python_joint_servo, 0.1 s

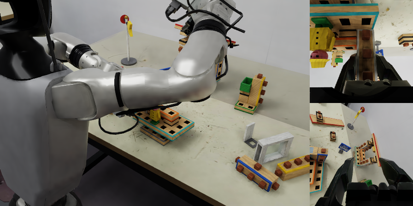R joints -98 -79 61 13 47 8 53, 381 -124 311, 59 65 -48, 76 -24 61, 49. L joints -85 30 -86 -18 61 6 -79, 302 -33 97, 71 -11 -70, 14 99 -1, 31. Camera -253 -467 541, 67 49 -55, 59 -81 0
right.servo_j([-1.712, -1.371, 1.058, 0.232, 0.821, 0.143, 0.932])
right.gripper.move(0.049)
left.servo_j([-1.484, 0.522, -1.499, -0.321, 1.067, 0.109, -1.377])
left.gripper.move(0.031)

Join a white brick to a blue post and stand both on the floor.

right.gripper.move(0.050)
left.servo_j([-1.484, 0.526, -1.499, -0.324, 1.058, 0.102, -1.373])
left.gripper.move(0.000)
